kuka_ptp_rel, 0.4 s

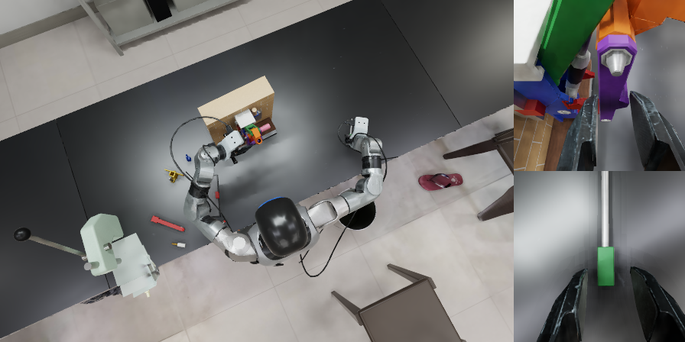R joints -3 -76 -14 24 92 67 -19, 218 -437 26, 35 -25 -91, -56 -83 1, 34. L joints -79 41 -31 5 -39 54 -62, 325 -26 198, 8 -87 -49, -100 -8 -2, 23. Camera 17 69 1189, 20 -8 -98, -41 -91 -1

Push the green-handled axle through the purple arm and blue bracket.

R: PTP_REL {A1 -1.82, A2 0.97, A3 2.30, A4 1.42, A5 -2.27, A6 -1.12, A7 1.69}
R: GRIP(33.8)
L: GRIP(16.2)
